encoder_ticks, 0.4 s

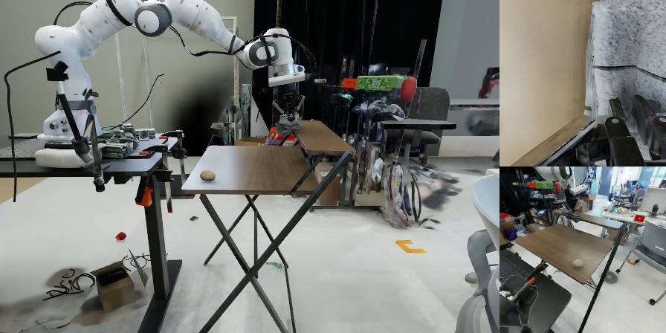R joints -1 61 16 -60 -20 130 -70, 818 110 172, 19 0 -98, -98 8 -19, 15. Camera 697 -1203 357, -4 96 -28, 100 4 0
2032,2741,2225,1362,1826,3529,1256,15

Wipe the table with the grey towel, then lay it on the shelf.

2030,2713,2230,1328,1824,3517,1237,0
